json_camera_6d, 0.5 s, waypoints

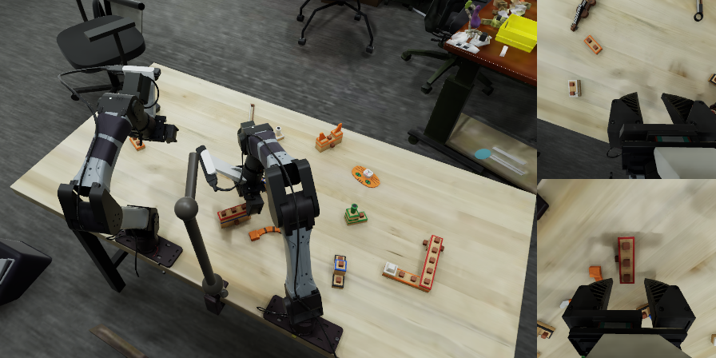R -75 69 1222, -25 68 69, -37 -73 58, 64. L -315 -121 1190, 7 15 99, 99 11 -8, 51. Camera 1064, 0 -63 -78
{"right": {"position": [-0.075, 0.069, 1.222], "rotation": [-0.896, 0.105, -0.432, -0.366, -0.727, 0.581], "gripper": 0.064}, "left": {"position": [-0.315, -0.121, 1.190], "rotation": [0.124, -0.982, 0.146, 0.990, 0.113, -0.083], "gripper": 0.051}}

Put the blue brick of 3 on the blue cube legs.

{"right": {"position": [-0.083, 0.107, 1.257], "rotation": [-0.894, 0.099, -0.437, -0.368, -0.718, 0.591], "gripper": 0.065}, "left": {"position": [-0.315, -0.121, 1.190], "rotation": [0.124, -0.981, 0.147, 0.990, 0.112, -0.083], "gripper": 0.051}}
